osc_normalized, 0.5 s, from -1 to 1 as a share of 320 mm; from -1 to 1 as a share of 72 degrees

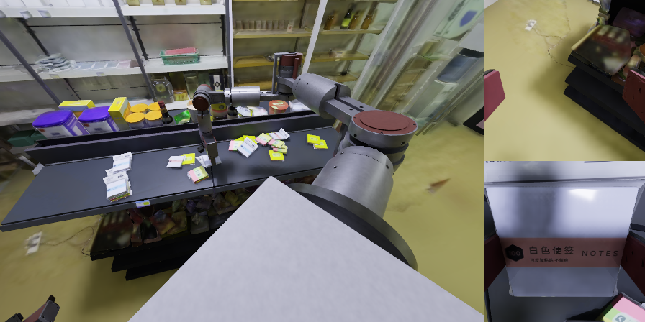R 525 -373 89, -2 1 -100, 91 -42 -2, 76. L 560 434 -93, 75 3 -66, 3 -100 -1, 84. Base. Head -49 49. Camera 38 -43 700, 44 -51 -74, -75 -67 2

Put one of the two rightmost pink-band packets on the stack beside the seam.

[0.065, 0.260, -0.015, 0.002, -0.012, 0.153, -0.52, 0.000, 0.000, 0.000, 0.000, 0.000, 0.000, -1.00, 0.000, 0.000, 0.002, 0.000, 0.000]
